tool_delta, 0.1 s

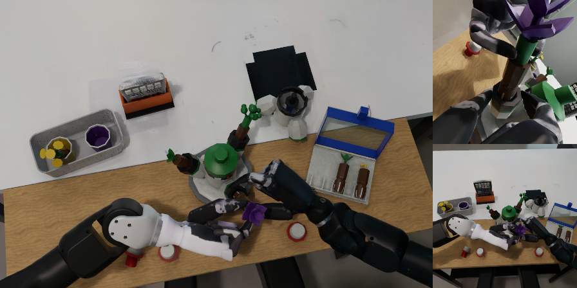R 42 894 226, -95 31 -5, -27 -72 64, 38, tips 1 91 169, 0 146 180, -12 94 122, -29 102 125, -46 105 121. L 56 837 190, 75 -17 64, 62 53 -58, 14, tips -2 110 156, -2 152 161, 11 110 106, 31 106 108, 49 108 108. Camera 1005, 0 94 35, 100 0 0

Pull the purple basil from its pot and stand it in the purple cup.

R496500501500499500462t500500500i500500500 L509498499500500500486r500500500
